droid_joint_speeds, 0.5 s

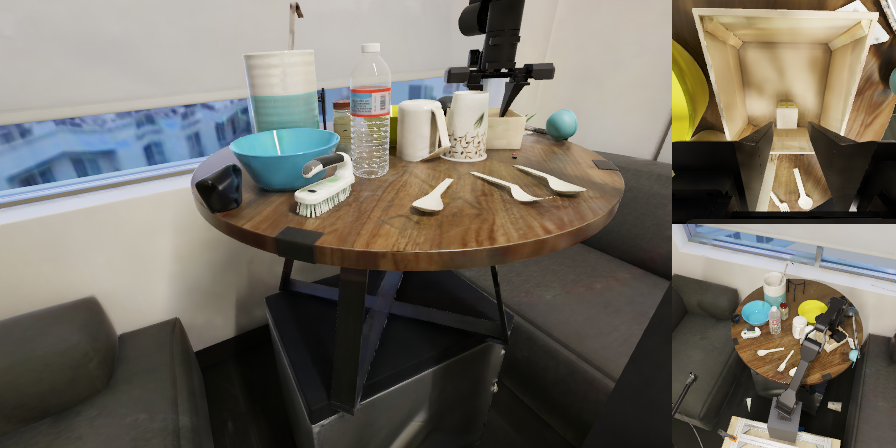R joints -20 137 125 -80 0 25, 430 -151 64, -3 2 -100, -70 -71 1, 39. Camera 40 492 186, 74 -49 -46, -57 -82 -4

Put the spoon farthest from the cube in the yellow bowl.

[0.00, -0.85, -1.10, 0.40, 0.03, -0.06, 0.54]
